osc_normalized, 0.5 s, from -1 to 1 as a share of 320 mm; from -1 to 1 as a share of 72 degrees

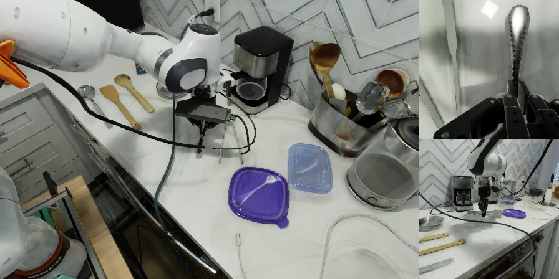R 550 27 37, -3 -1 -100, -66 75 1, 7. Camera 237 -420 654, 38 51 -77, 80 -60 0

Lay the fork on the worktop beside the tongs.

[0.002, 0.006, -0.034, 0.000, 0.000, 0.000, 1.00]
